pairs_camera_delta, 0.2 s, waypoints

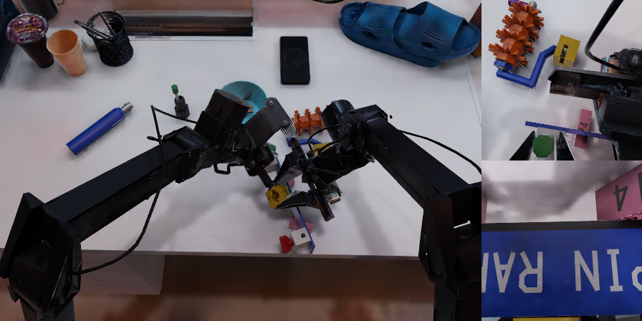R 70 70 823, -74 51 44, 32 84 -44, 34. L 57 -18 834, 62 3 78, 48 78 -41, 12. Camera 843, -3 -46 -89

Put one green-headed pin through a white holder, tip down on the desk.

R: position x=+1 y=+0 z=+2 rotation rx=-0.1 ry=+0.7 rz=-0.3 grip=-11 | L: position x=+1 y=+4 z=+9 rotation rx=-0.6 ry=-0.1 rz=+0.1 grip=-12
